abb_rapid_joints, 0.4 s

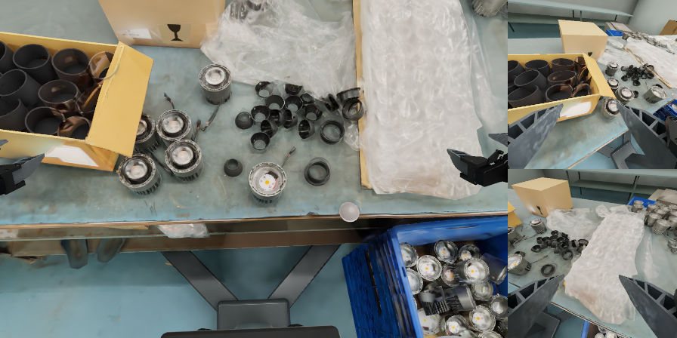R joints 12 33 -12 -126 70 44 21, 343 -385 229, 69 22 -69, 31 -95 0, 82. L joints 152 -32 -159 -117 -61 46 -39, 349 379 237, 67 -40 -62, -41 -90 13, 83. Camera 101 -1 777, 36 -1 -93, -4 -100 0
T_ROB_R: MoveAbsJ [11.9,33.2,-11.7,-125.9,69.6,44.0,21.1], vmax, fine, tool0;
T_ROB_R: g_MoveTo 82.2;
T_ROB_L: MoveAbsJ [152.0,-32.3,-158.6,-117.3,-60.8,45.7,-39.4], vmax, fine, tool0;
T_ROB_L: g_MoveTo 82.6;

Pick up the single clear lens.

T_ROB_R: MoveAbsJ [8.2,27.3,-11.7,-133.3,88.7,53.3,-3.4], vmax, fine, tool0;
T_ROB_R: g_MoveTo 69.7;
T_ROB_L: MoveAbsJ [152.7,-26.4,-157.5,-112.5,-68.6,49.6,-42.3], vmax, fine, tool0;
T_ROB_L: g_MoveTo 77.6;
